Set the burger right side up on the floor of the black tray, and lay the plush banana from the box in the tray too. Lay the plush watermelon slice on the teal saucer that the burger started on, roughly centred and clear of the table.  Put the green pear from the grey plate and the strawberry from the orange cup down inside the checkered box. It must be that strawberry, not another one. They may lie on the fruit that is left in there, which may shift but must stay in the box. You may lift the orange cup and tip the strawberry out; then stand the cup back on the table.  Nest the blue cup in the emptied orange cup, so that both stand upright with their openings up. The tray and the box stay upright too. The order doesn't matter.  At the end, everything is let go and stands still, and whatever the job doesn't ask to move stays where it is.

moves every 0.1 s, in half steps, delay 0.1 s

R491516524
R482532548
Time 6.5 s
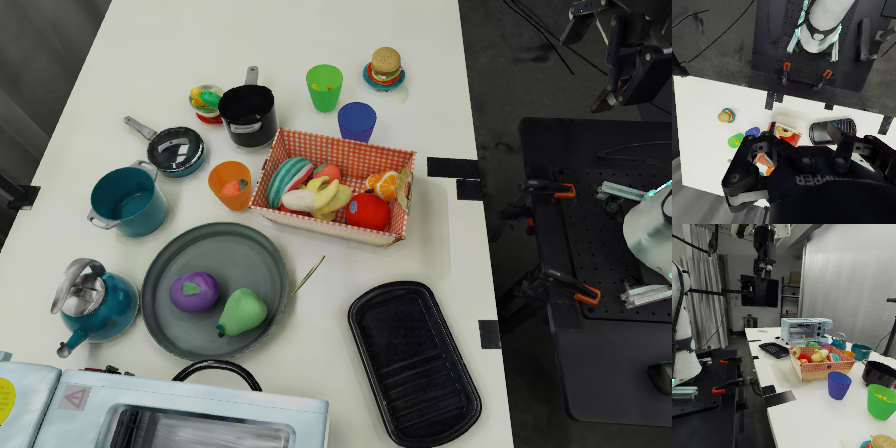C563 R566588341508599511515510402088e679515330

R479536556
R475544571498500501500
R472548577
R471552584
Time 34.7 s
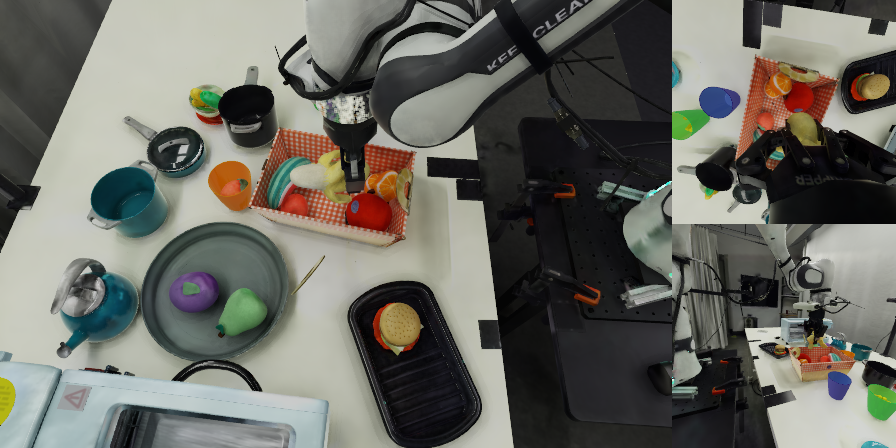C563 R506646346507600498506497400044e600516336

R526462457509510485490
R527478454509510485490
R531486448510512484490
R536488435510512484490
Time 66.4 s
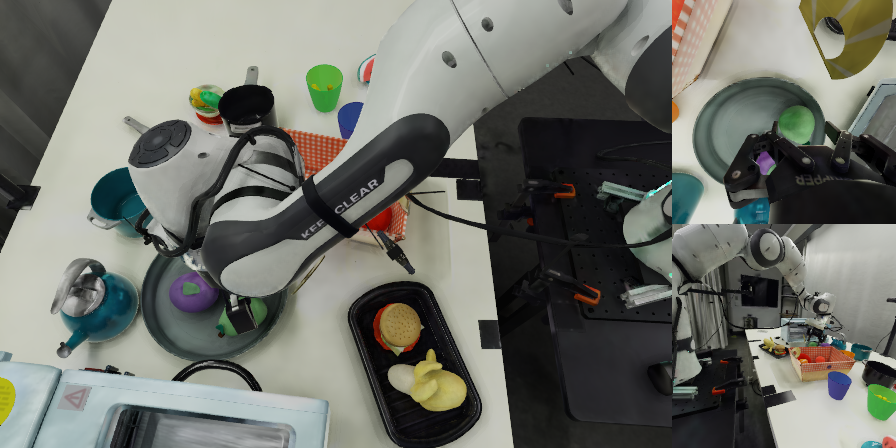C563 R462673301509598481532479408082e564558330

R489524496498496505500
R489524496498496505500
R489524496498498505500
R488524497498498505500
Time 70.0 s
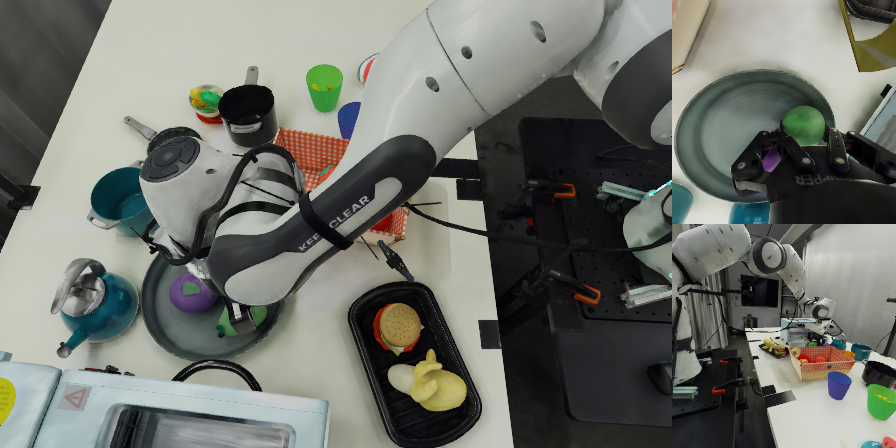C563 R461679300507598480534479408059e563563330

R503498503502500499460
R503462503502500499460
R502426504503500501460
R512386516507500501490
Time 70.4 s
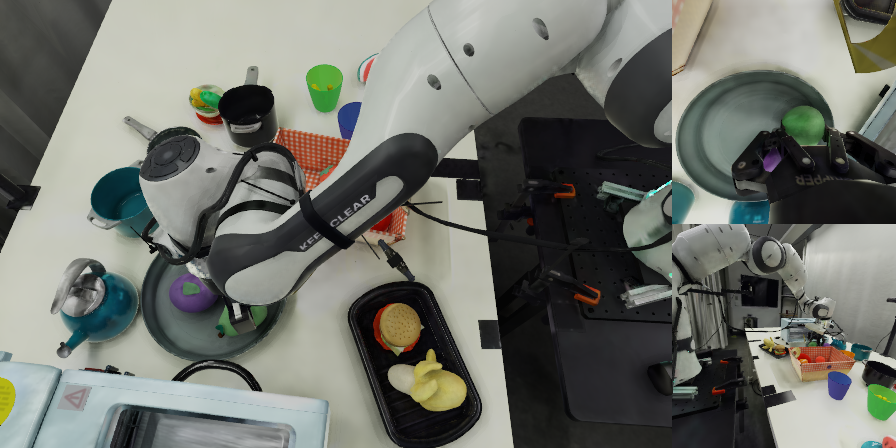C563 R461678300507598480534479408058e564561330

R526358532509500500490
R551366567511500499490
R571382597513502499490
R582422610513502499490
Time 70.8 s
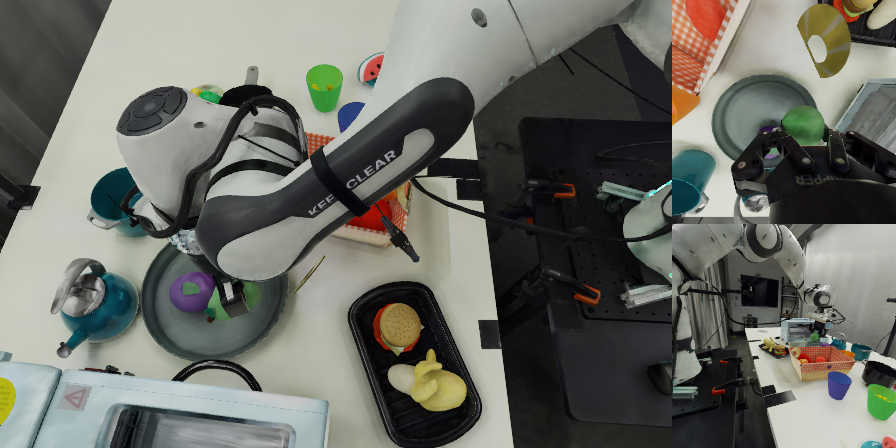C563 R461659304504598482535482408058e569549330

R583454609511500499490
R579474600511498499490
R558488572507498501490
R551490567508498503490
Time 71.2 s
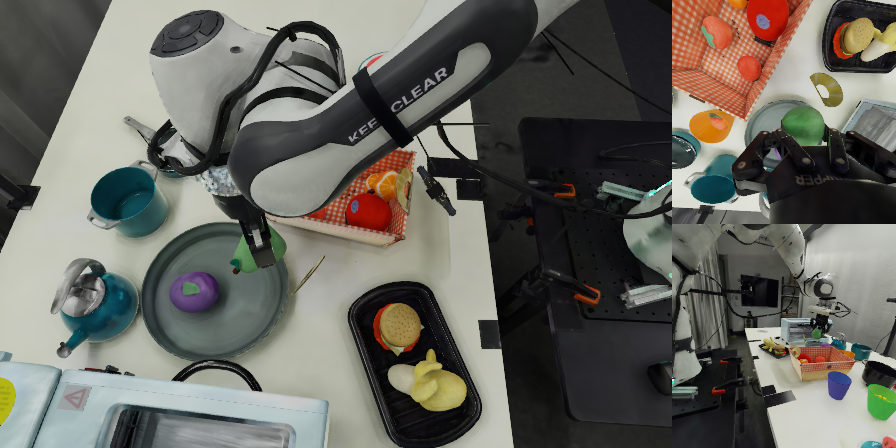C563 R472651319506599486533485407058e577536335

R545488569509498505490
R548486579510498507490
R538486568509496505490
R542488571509496505490
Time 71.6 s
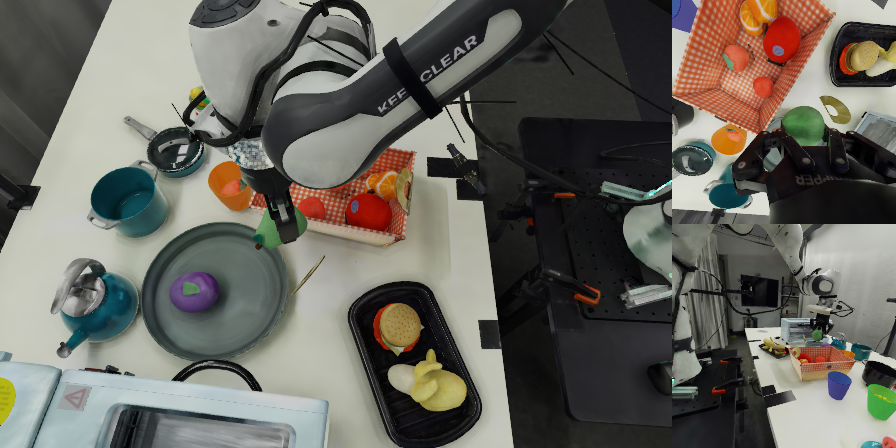C563 R479650329505599488532487406058e582530337

R541490576509496505490
R545492583510496507490
R536492569509496505490
R536504569509496505490
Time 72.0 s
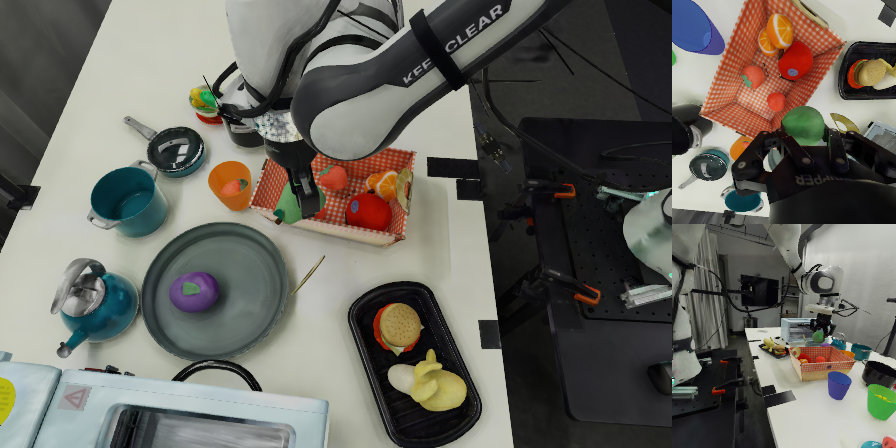C563 R486650339504599490532489406058e587526339

R535516567510496507490
R537528575511496506490
R528524560509494505490
R519542546509494505490
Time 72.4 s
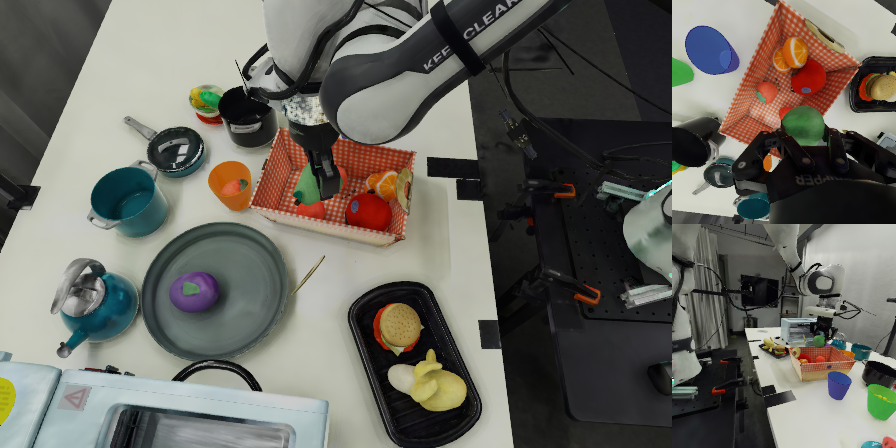C563 R493653349503600493532492406058e590523341

R506558532509494505490
R501572526511494506490
R494568520509496505490
R487568515508496503490
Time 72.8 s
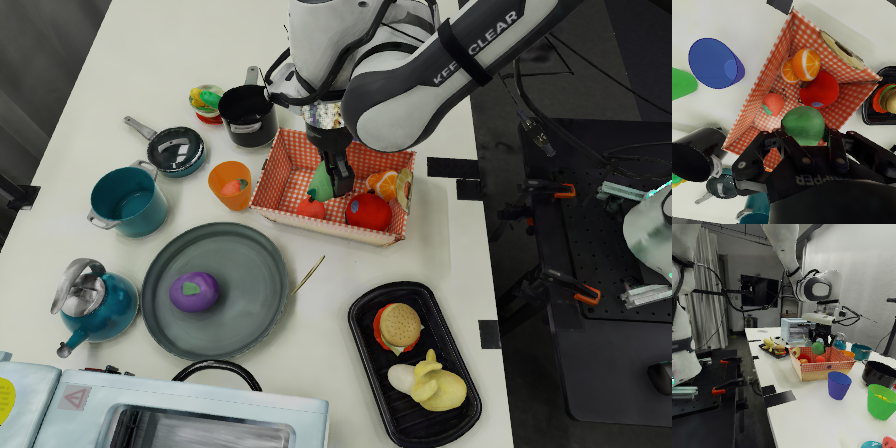C563 R497660353502600496533495406058e590524342

R481562511506496504490
R476556509506496504490
R475550507506498504490
R475544507506498504490
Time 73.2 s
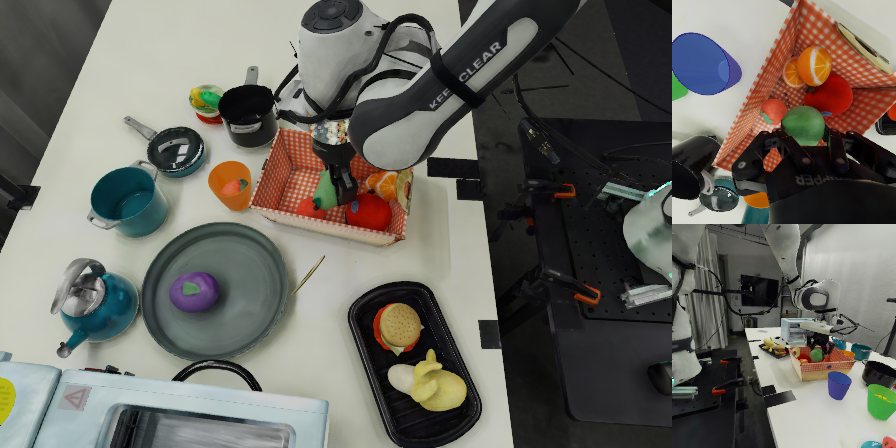C563 R499668354502600497533496406058e587527343

R474536505506498504490
R474532505505498502490
R473534504505498502490
R473540504505498502490
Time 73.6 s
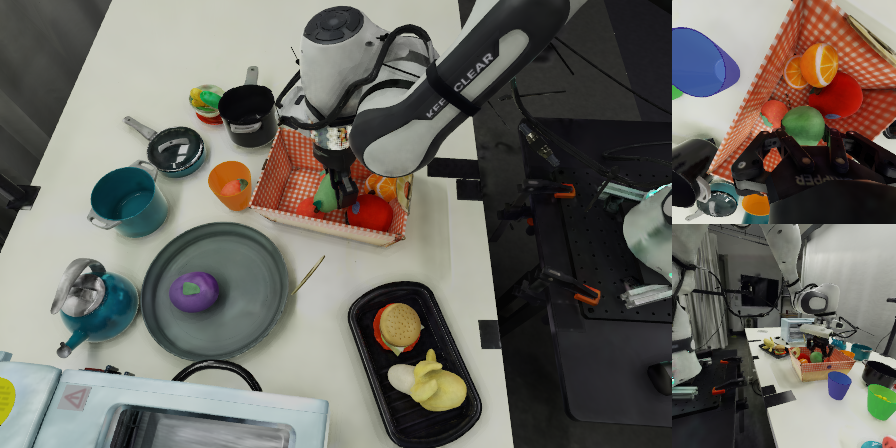C563 R499671355501600497534497406058e585528343

R473544504508498503490
R472542502506498504490
R472534502505498502490
R472524502
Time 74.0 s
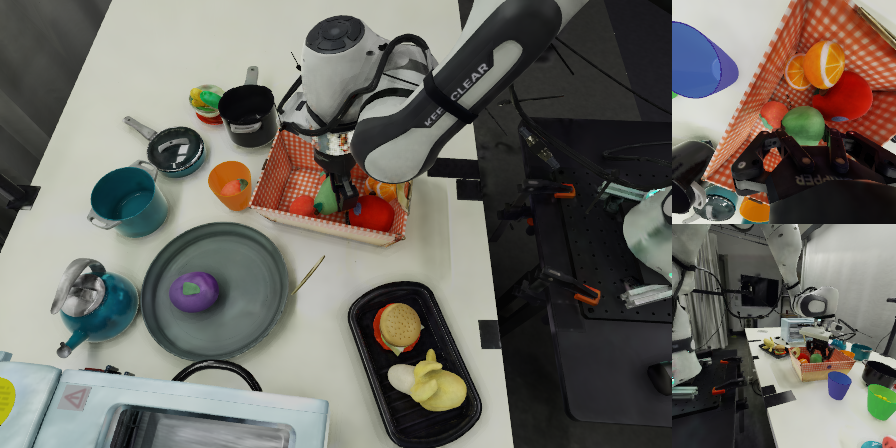C563 R499674355501600498534497406058e584530343

R473518504
R474518505
R474518505
R476516505
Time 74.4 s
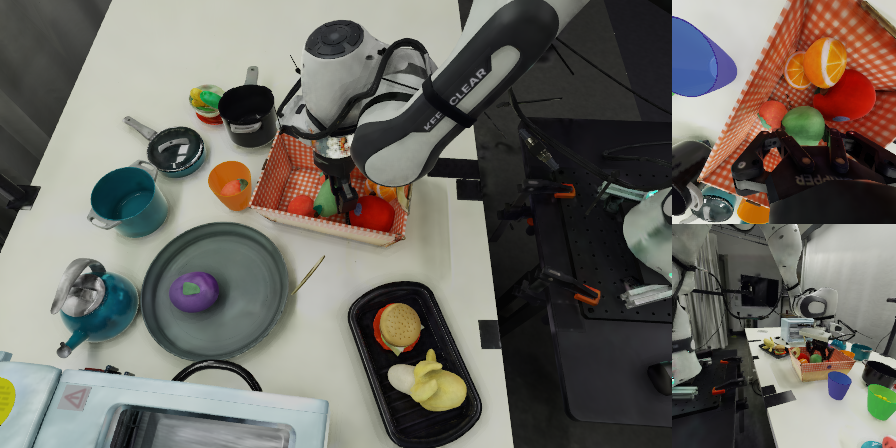C563 R498675354501600498535498406058e583531343

R480512505
R487510506
R494504505
R499496503
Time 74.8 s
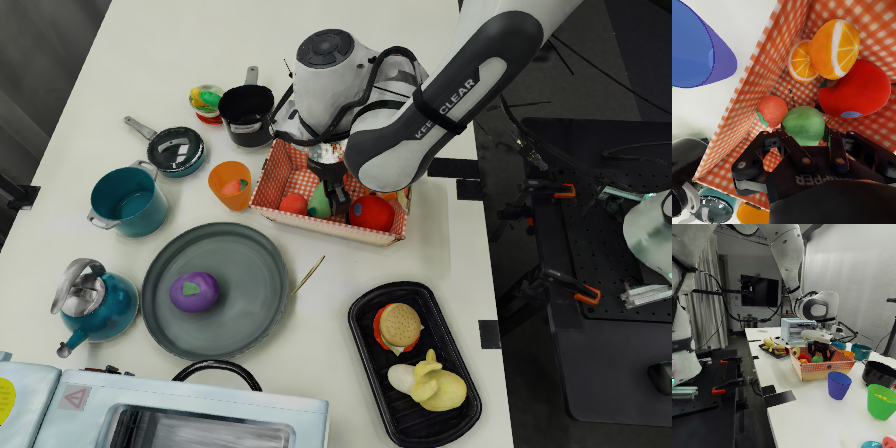C563 R495678355501600499535499406058e580533343

R503490501
R504490498
R504490498
R505490497
R505490497
R505490497
R505492497
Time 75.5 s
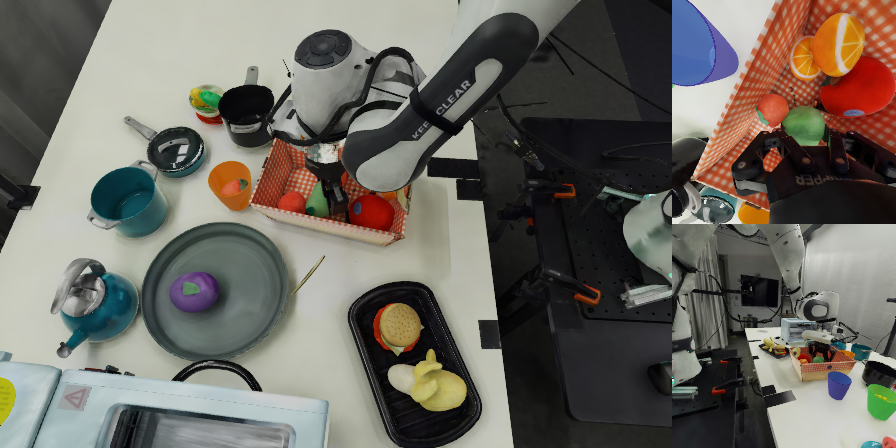C563 R494678355500600500535500406058e580534343

R508494498
R510498498
R510500498
R508500498
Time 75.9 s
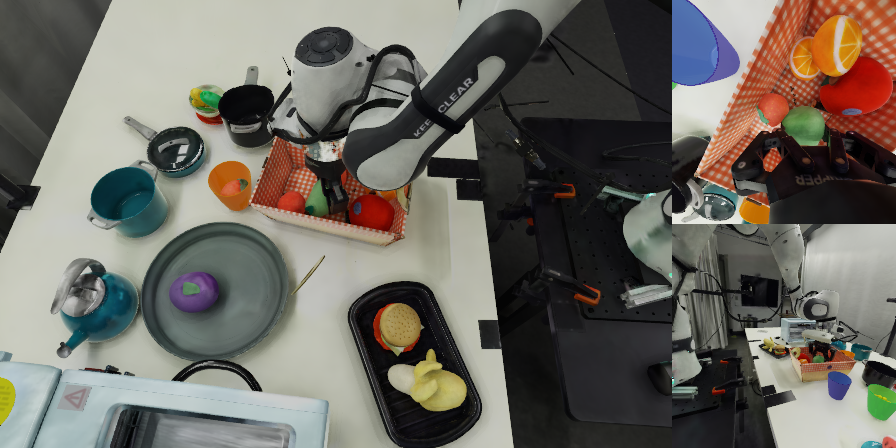C563 R495677355500600500535500406058e580533343

R504500498
hold
hold
hold
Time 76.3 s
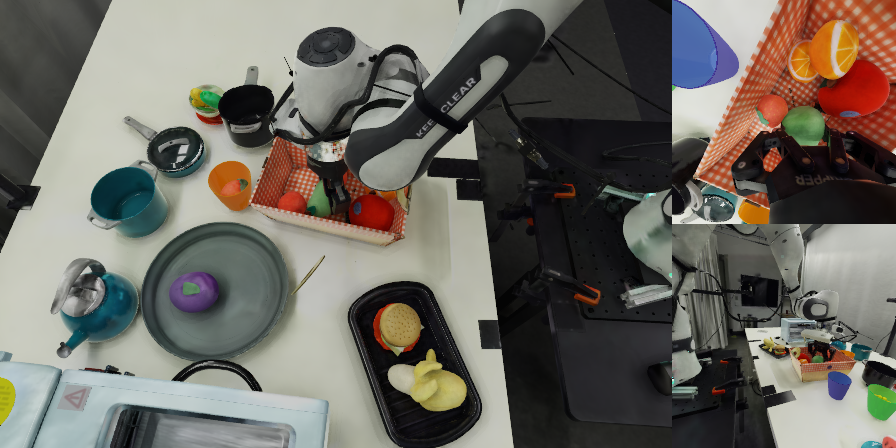C563 R495677355500600500535500406058e581533343

R500500500500500500518
R500500500500500500518
R500498500500500500518
R500498500500500500512
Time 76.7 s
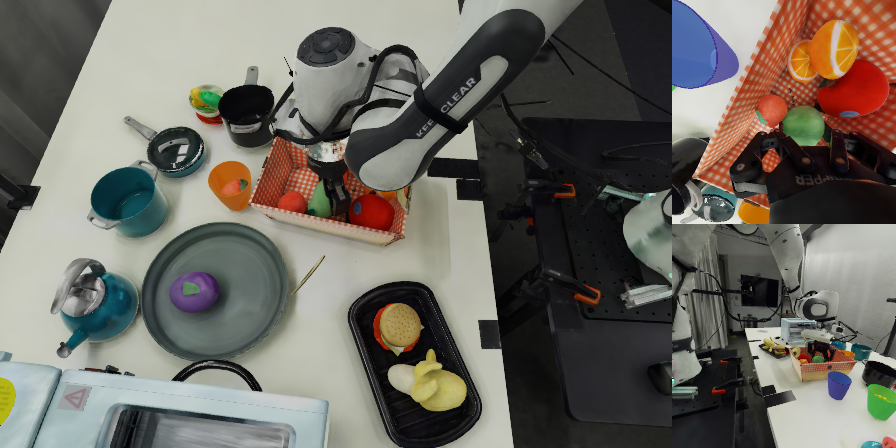C563 R495677355500600500535500406069e581532343

R496468502500504504500
R492438502499508507500
R473412504499518518500
R455400503497528526500
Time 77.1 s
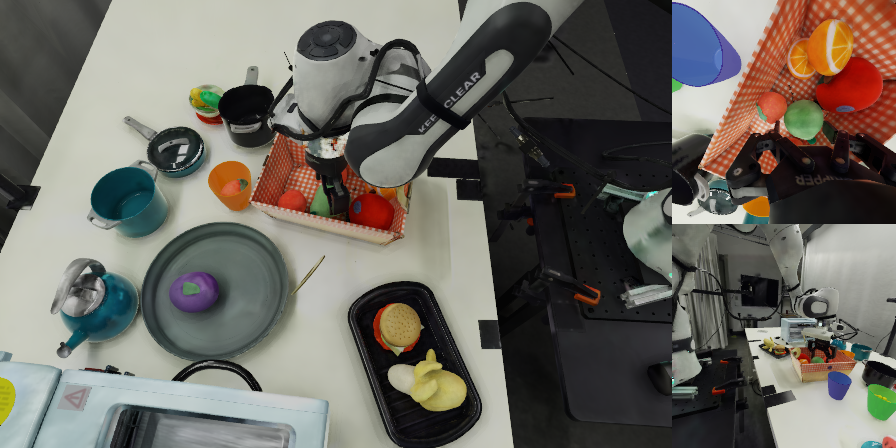C563 R494673355498600500533501406076e583531343

R439410502496532530500
R428428500495532533500
R436456499496526528500
R429472500496526528500
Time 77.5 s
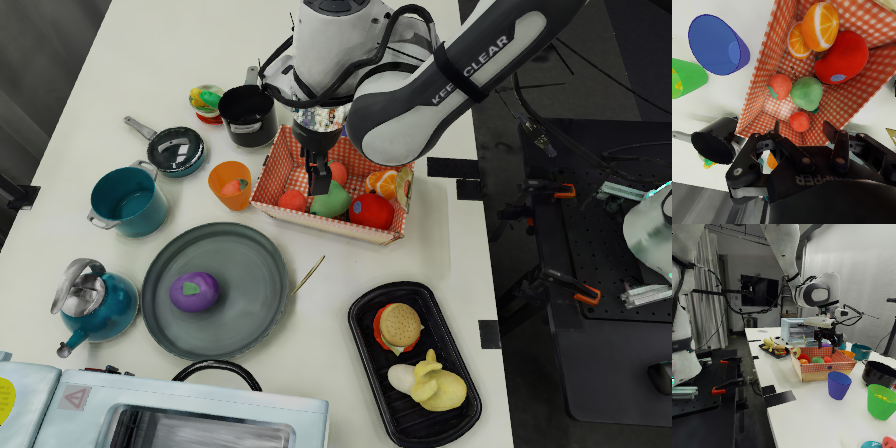C563 R485659357484599501519504402076e588525342

R419478500496528528500
R424484502495526527500
R411488504495526527500
R399492505496528528500
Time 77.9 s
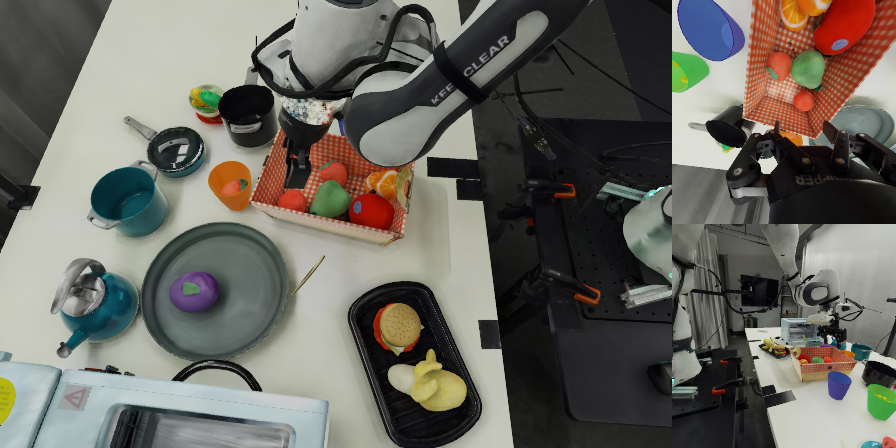C563 R476653357472596503506505400076e588525340

R404498507497524526500
R398508508497526526500
R398514508497526526500
R400516509497524526500
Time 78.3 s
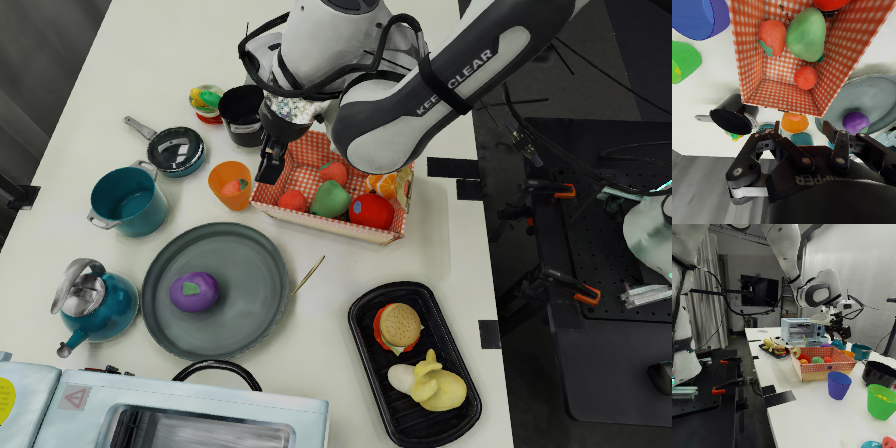C563 R466650357461592506493504400076e585528339

R419520506498518519500
R434532506498512514500
R446540507499510512500
R453544508499508512500
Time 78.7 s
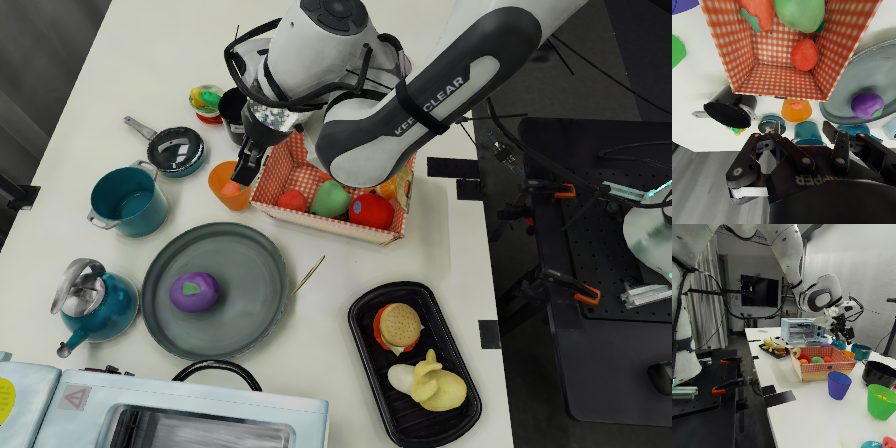C563 R457651358454588509484502401076e580532336

R457544507498508510500
R460540505500506509500
R463536506499506507500
R465534505499506507500
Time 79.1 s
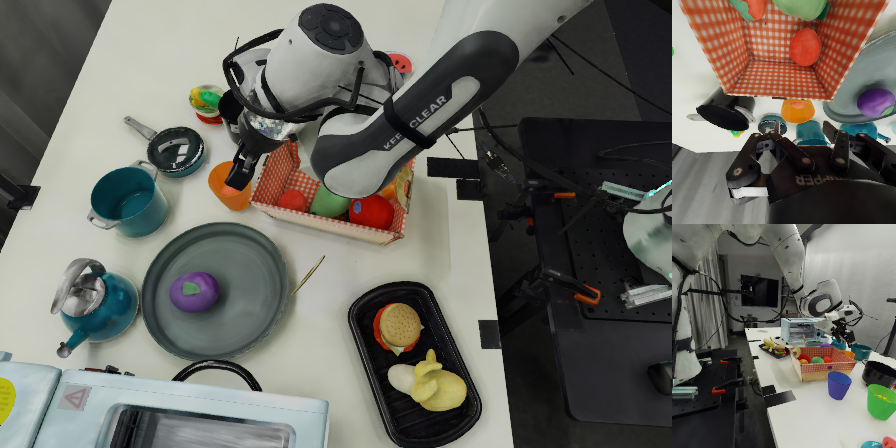C563 R454655358452587510481501402076e577536336

R465534505499506507500
R467532504499506507500
R469528505499504507500
R473524504501502506500
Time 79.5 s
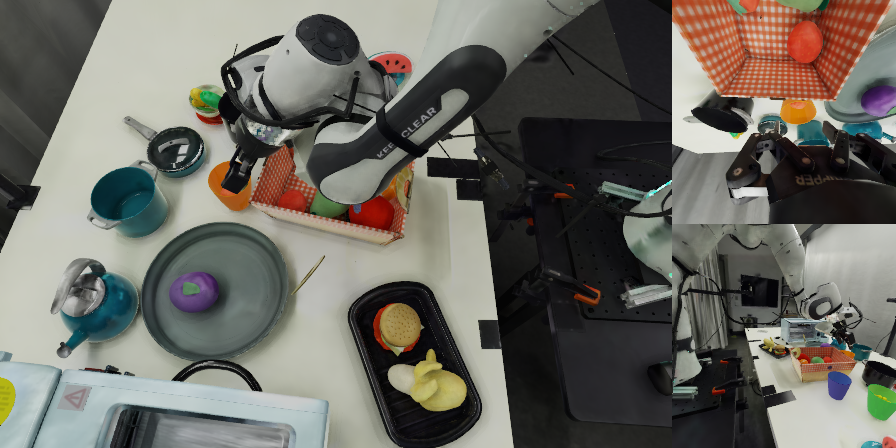C563 R453657358450586511479500402076e575538336

R478520504
R480518505
R480518505
R480518505
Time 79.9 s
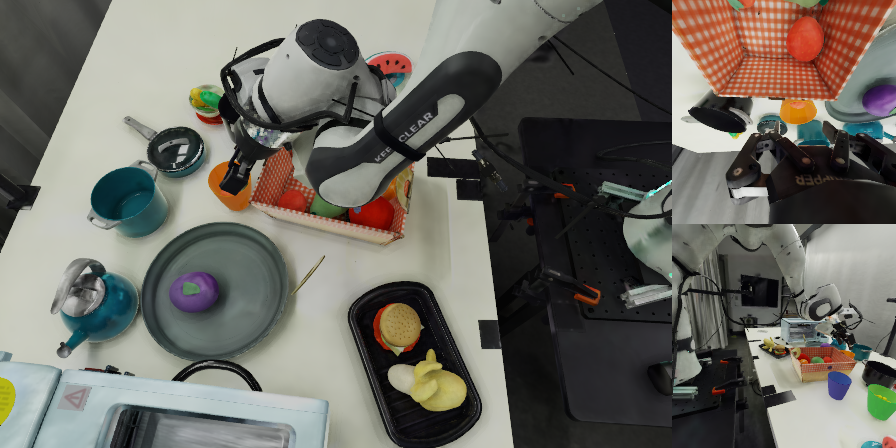C563 R452657358450586511479500402076e574540335

R484518503
R488514503
R492508502
R496500502
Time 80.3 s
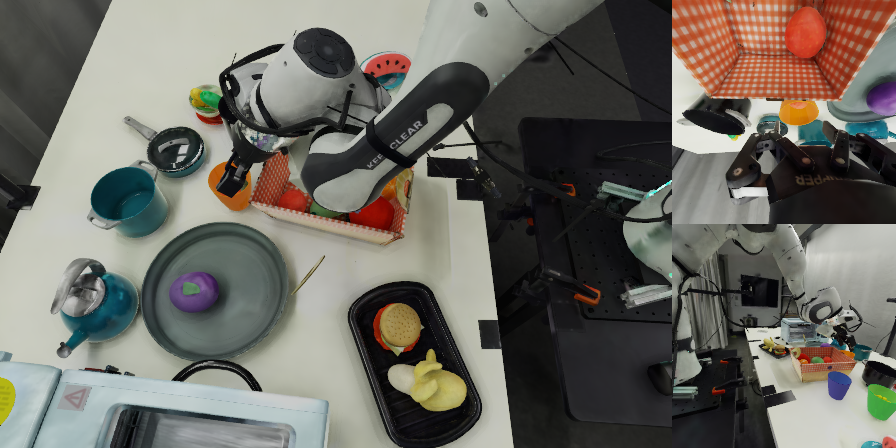C563 R450660359448585512478500403076e573542335

R501496502
R503494501
R504496500
R506496499
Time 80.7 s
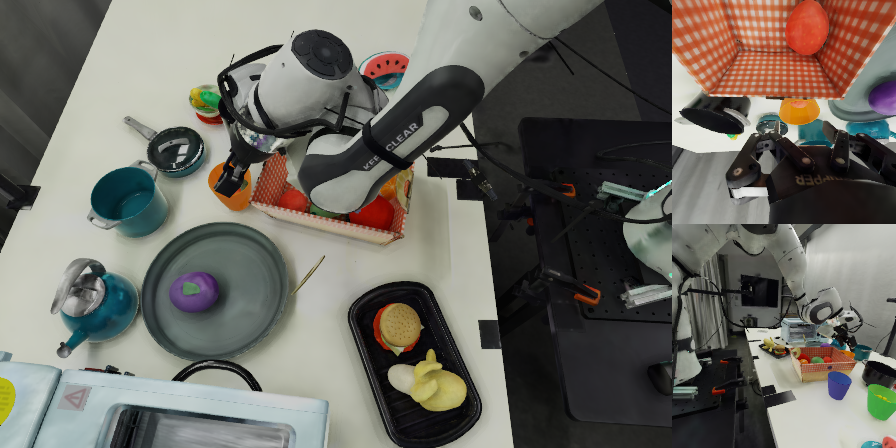C563 R449660359448585512478500402076e572543335

R506496499
R506496499
R506496499
R506496499
R506498499
R506498499
R506498499
R506498499
R506500499
R506500499
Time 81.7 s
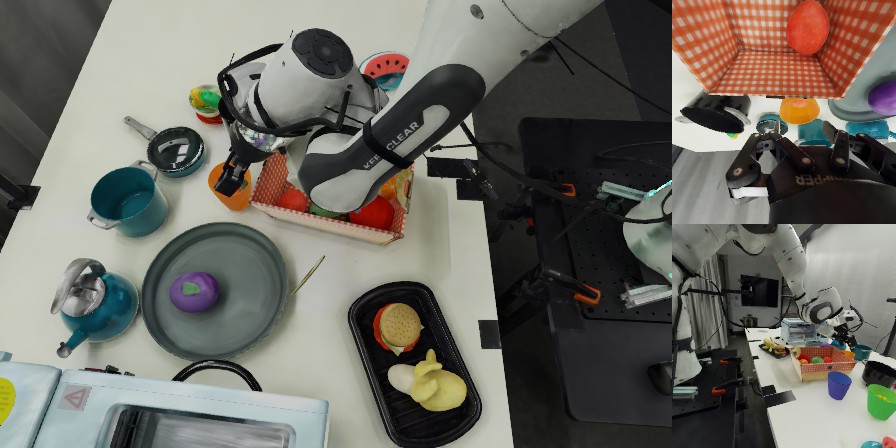C563 R449660359448585512478500402076e572543335

hold
hold
hold
hold
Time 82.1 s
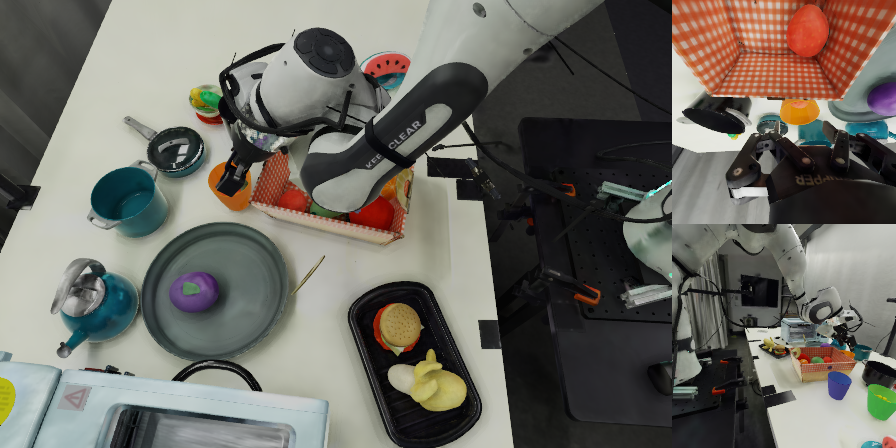C563 R450659359448585512478500402076e573542335

hold
R494522501499500498512
R490538502499500498512
R486550502500500500510
R484546503
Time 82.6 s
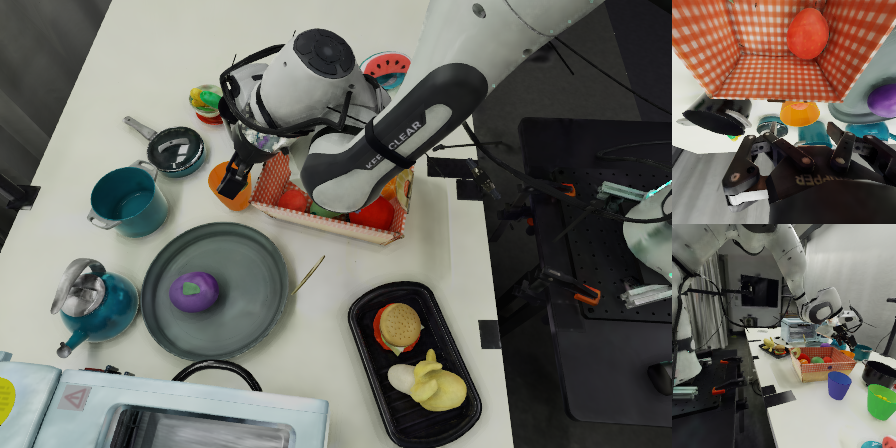C563 R450661359449585512478500402088e572542335

R478546504
R469540503
R467538504499500507500
R465536505499500507500
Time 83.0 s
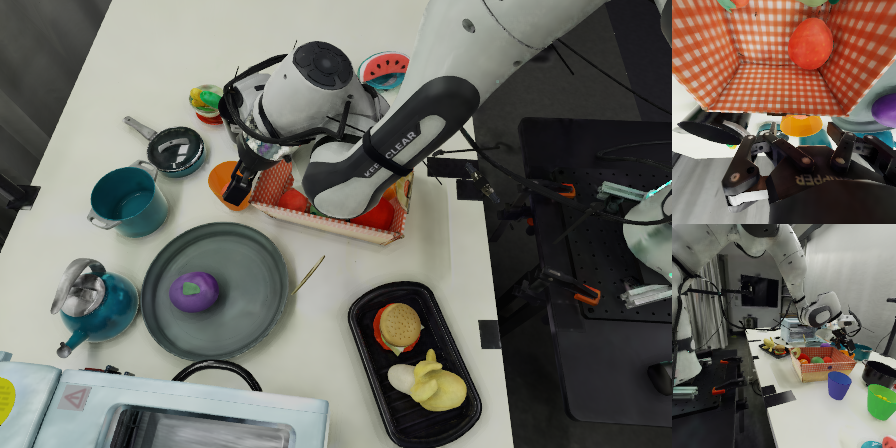C563 R451666359451586512478501402088e571545335

R467534504499502507500
R469532503499500507500
R472530502499500507500
R474530501499500507500
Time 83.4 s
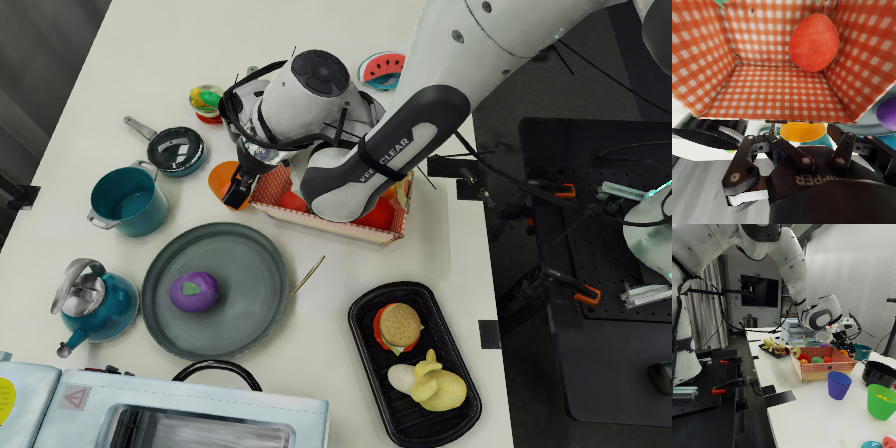C563 R451669359451586512478501402088e569548336

R475524503501500506500
R475518503501500506500
R475514503501500506500
R475512503499500507500
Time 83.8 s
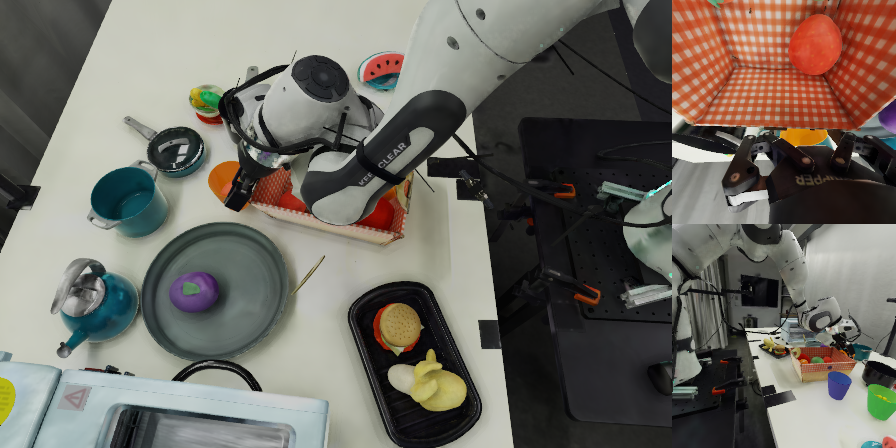C563 R451671359451586512478501402088e569549336

R475512503499500507500
R477512502501500506500
R478512501
R485510500
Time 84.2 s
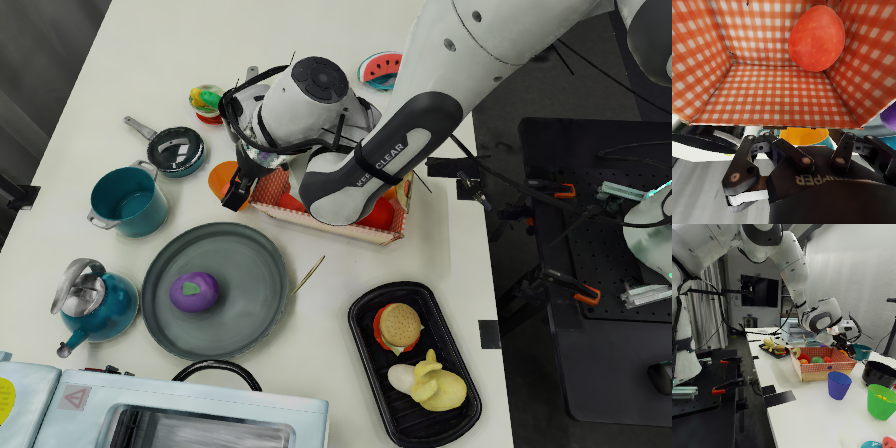C563 R449672359450586512478500402088e568550336

R489506501
R496502500
hold
R502496499
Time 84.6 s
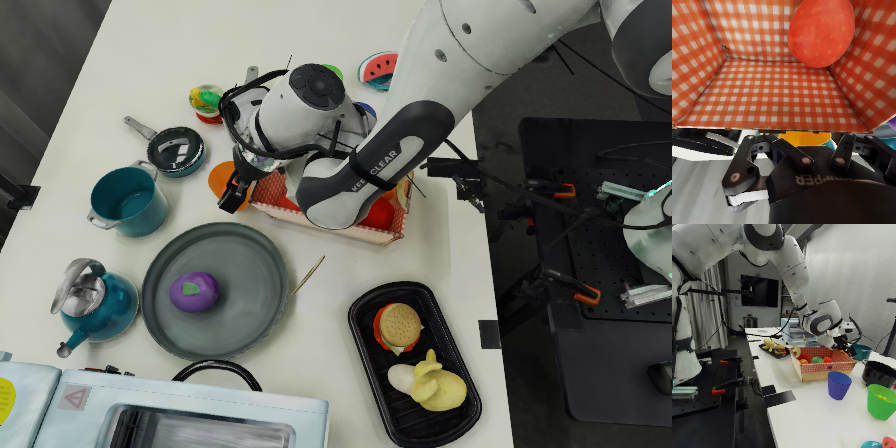C563 R447673360448585512478500402088e567553336

R504496498
R504496500
R506498499
R506498499
R506498499
R506498499
R506498499
R506498499
R506498499
R506498499
R504498500
R504496498
R504496498
hold
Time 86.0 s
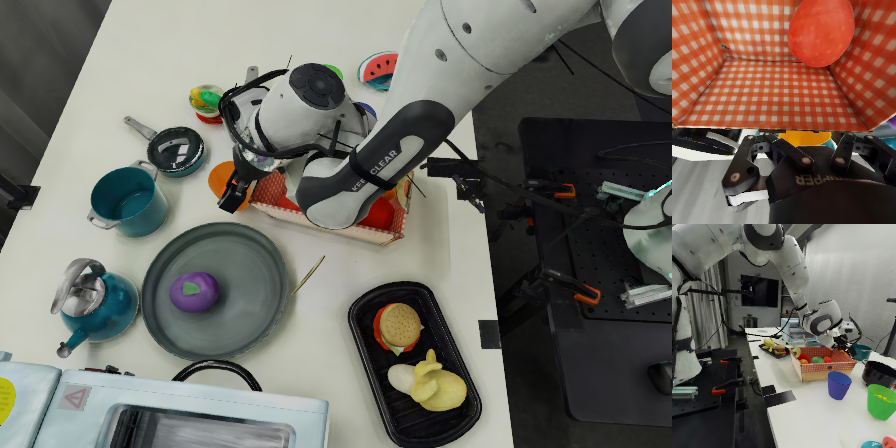C563 R447673360448585512478500402088e567552336

hold
hold
hold
hold
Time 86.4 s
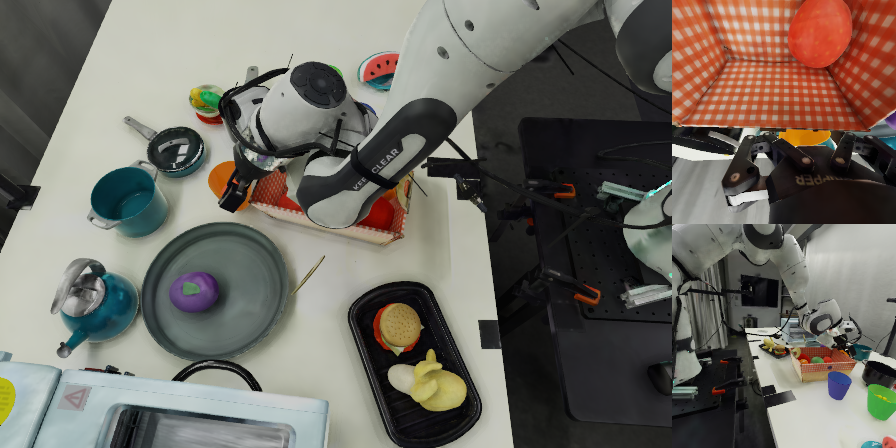C563 R448672360448585512478500402088e567552336

hold
R497500499500500500460
R497500499500500500460
R497500499500500500460
R497500499500500500460
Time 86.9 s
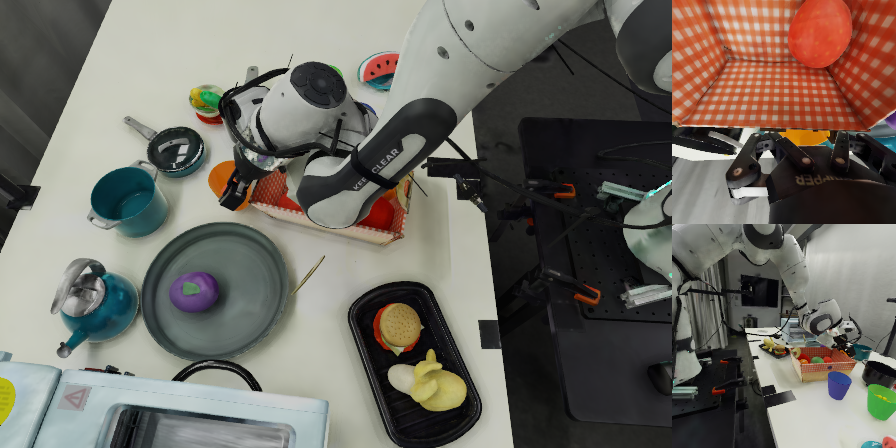C563 R448672360448585512478500402076e567552336

R497498499500500500460
R498498501500500500460
R500474500494504496490
R500448500490508493490
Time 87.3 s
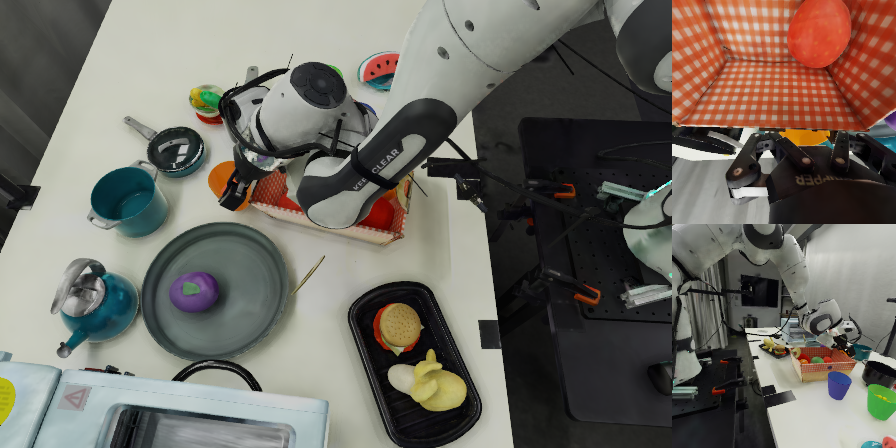C563 R448672359449585512478500402076e568551336

R500434500481518487490
R500428500471528480490
R501430502467532476490
R499436503464534475490
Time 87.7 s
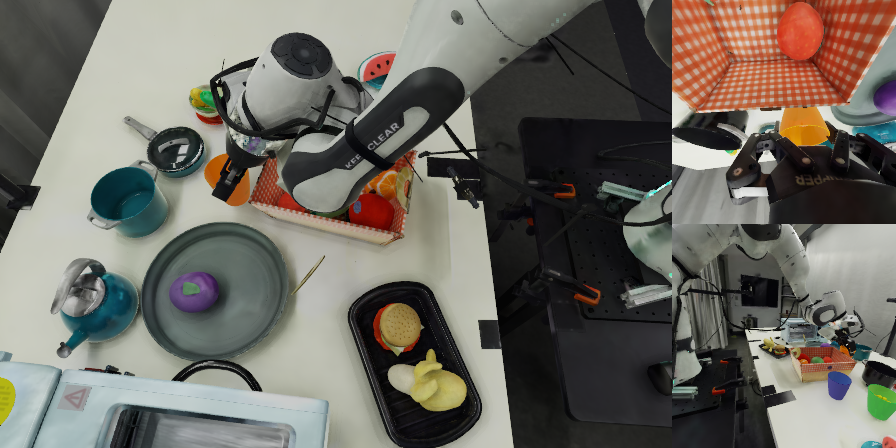C563 R448664359456589508470494405076e570546336

R497442503464536475490
R497446503462536476490
R499450503462536476490
R500450504462538476490
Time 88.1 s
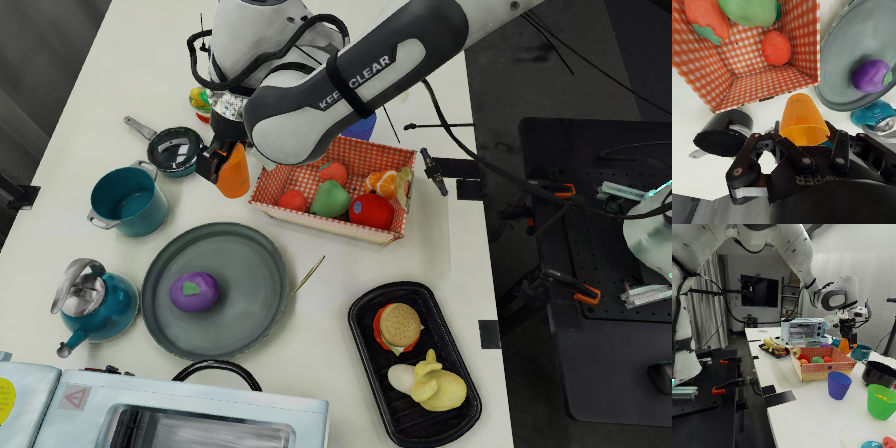C563 R450655358469595498452483414076e573542339

R506452504464538475490
R511454504464538475490
R521460502464538475490
R528466503464538475490
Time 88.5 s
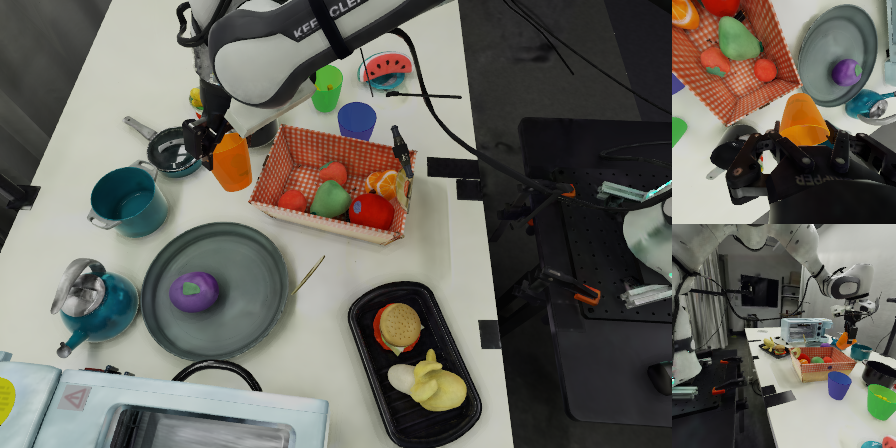C563 R453647357481597484435476428076e574541342

R537476503464538475490
R541482503464538475490
R546490503465538472490
R546494503465540472490
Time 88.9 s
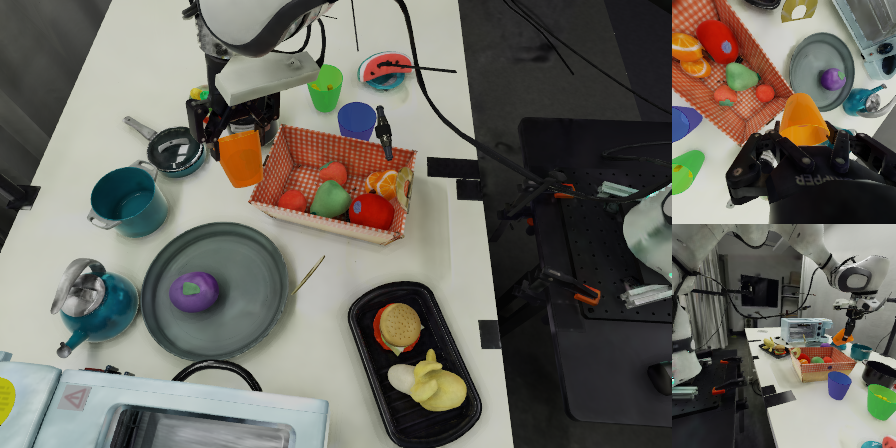C563 R459643356490595469421474445076e575541346

R547500502465540472490
R547504502465540472490
R549508502465540472490
R550514503465540472490
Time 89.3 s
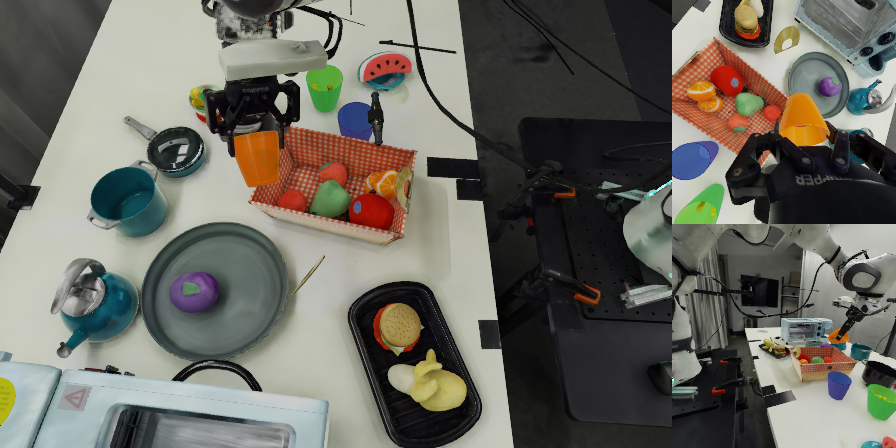C563 R467642355496588453409477464076e576540350

R552518503465540472490
R552520503465540472490
R552522503464540470490
R552524503466540469490
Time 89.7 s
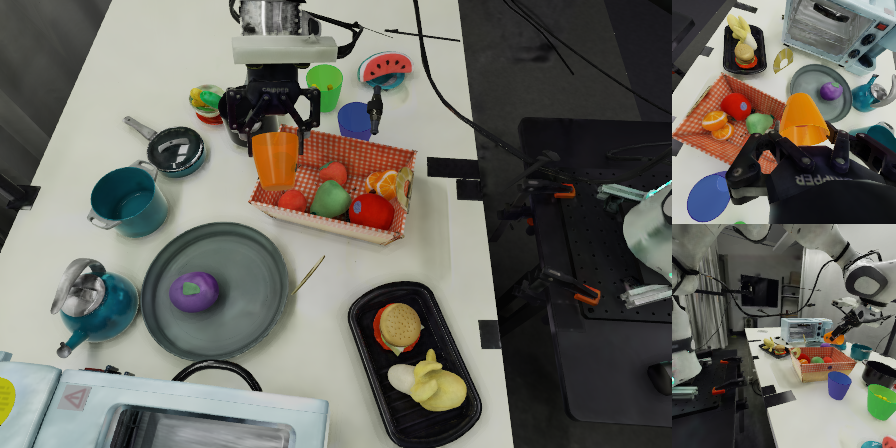C563 R475644354498579438402485484076e577540355

R546538503472536473490
R537550505478530477490
R530554504483524482490
R520546504487518486490
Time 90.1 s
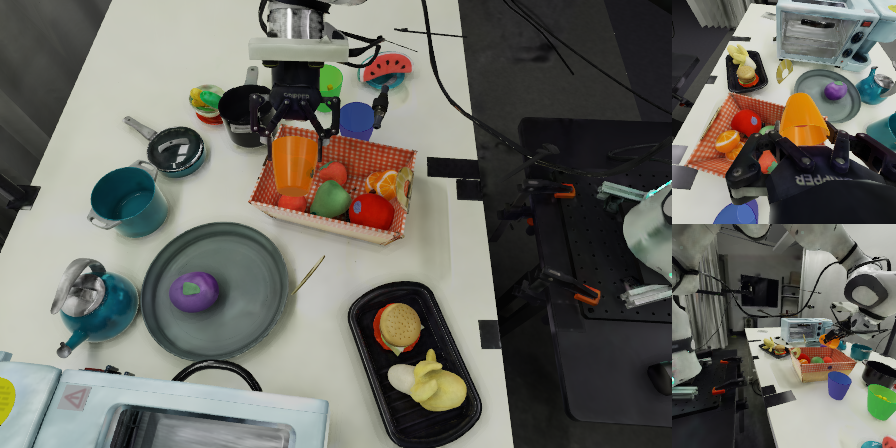C563 R482648353497570428400495500076e579541358

R509540511479512492490
R501534517469508495490
R497532526460506499490
R490534535456504500490
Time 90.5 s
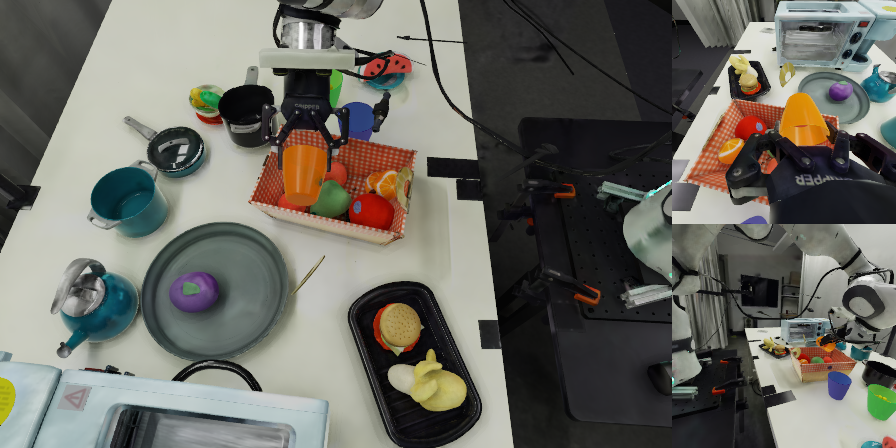C563 R485651352496561421400500505076e578544362

R485532535466504503490
R483528534466504503490
R481522531464502503490
R480516529458502504490
